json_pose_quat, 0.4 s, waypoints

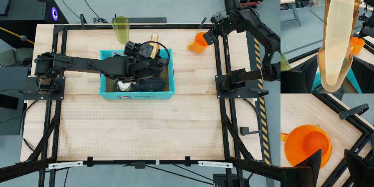R 264 -373 107, 25 21 -94, 60 -80 -2, 37. L 114 -55 258, 78 -46 -42, -51 -86 -2, 52. Camera -244 -4 981, 22 0 -98, -1 -100 0
{"right": {"position": [0.264, -0.373, 0.107], "rotation": [0.062, -0.936, -0.309, -0.156], "gripper": 0.037}, "left": {"position": [0.114, -0.055, 0.258], "rotation": [0.137, 0.810, -0.227, 0.523], "gripper": 0.052}}

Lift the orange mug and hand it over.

{"right": {"position": [0.273, -0.363, 0.074], "rotation": [0.063, -0.935, -0.314, -0.155], "gripper": 0.034}, "left": {"position": [0.109, -0.053, 0.198], "rotation": [0.140, 0.810, -0.226, 0.523], "gripper": 0.012}}
